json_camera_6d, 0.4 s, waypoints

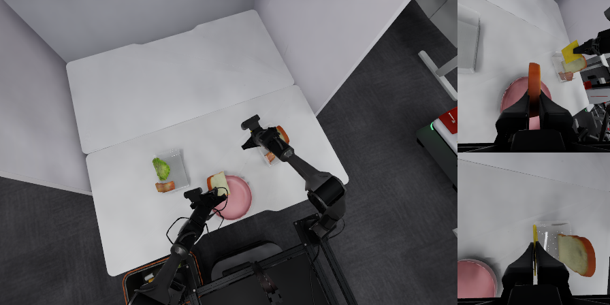R 121 -66 1018, -9 -8 99, 87 -50 4, 3. L -63 160 947, 28 -46 84, 84 -32 -45, 10. Camera 1103, 0 -30 -95
{"right": {"position": [0.121, -0.066, 1.018], "rotation": [-0.490, -0.864, -0.113, 0.867, -0.496, 0.036], "gripper": 0.003}, "left": {"position": [-0.063, 0.160, 0.947], "rotation": [-0.472, -0.832, -0.293, 0.836, -0.317, -0.448], "gripper": 0.010}}

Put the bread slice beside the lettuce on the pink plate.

{"right": {"position": [0.121, -0.066, 1.017], "rotation": [-0.493, -0.863, -0.113, 0.865, -0.500, 0.038], "gripper": 0.000}, "left": {"position": [-0.020, 0.192, 0.954], "rotation": [-0.595, -0.793, -0.127, 0.642, -0.374, -0.670], "gripper": 0.004}}
